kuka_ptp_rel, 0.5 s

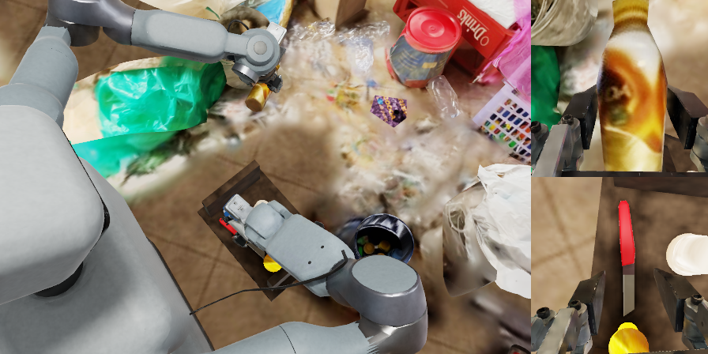R joints 19 79 -106 98 60 -28 -7, 266 50 149, -9 26 -96, 95 31 0, 42. L joints 4 -38 46 -91 -137 20 -76, 519 333 266, 21 22 -95, 46 -88 -10, 51. Camera 170 -207 1371, 18 27 -95, 84 -54 0

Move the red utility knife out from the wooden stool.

R: PTP_REL {A1 -0.01, A2 0.33, A3 -0.20, A4 -0.32, A5 -0.26, A6 0.63, A7 -0.40}
L: PTP_REL {A1 -2.58, A2 5.07, A3 1.30, A4 12.29, A5 11.06, A6 16.65, A7 14.84}
L: GRIP(33.4)
